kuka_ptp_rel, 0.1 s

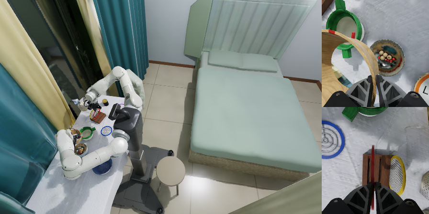R joints 46 -43 -62 -105 55 38 38, 434 -260 186, 18 1 -98, 96 -22 17, 4. L joints -29 -43 34 -102 -14 -4 -56, 456 120 216, 19 -24 -95, -58 75 -31, 3. Camera -374 658 1519, 10 -62 -78, -99 -16 0

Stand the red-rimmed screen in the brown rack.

R: PTP_REL {A1 -0.69, A2 -1.10, A3 -0.23, A4 2.34, A5 0.16, A6 -0.87, A7 2.44}
R: GRIP(0.0)
L: GRIP(0.0)
